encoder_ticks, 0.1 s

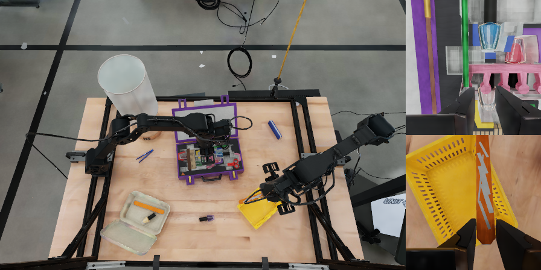R joints 30 74 51 -53 3 15, -117 -233 128, -6 24 -97, 97 26 0, 16. L joints 11 130 107 -60 0 4, 78 -4 74, 2 -14 -99, -99 -12 0, 16. Camera -299 4 1055, 41 1 -91, 1 -100 -1
2395,2890,2634,1448,2082,2218,16,2174,3528,3268,1369,2045,2090,16

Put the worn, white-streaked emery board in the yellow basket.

2423,2882,2626,1435,2085,2245,0,2184,3584,3363,1312,2044,2102,16
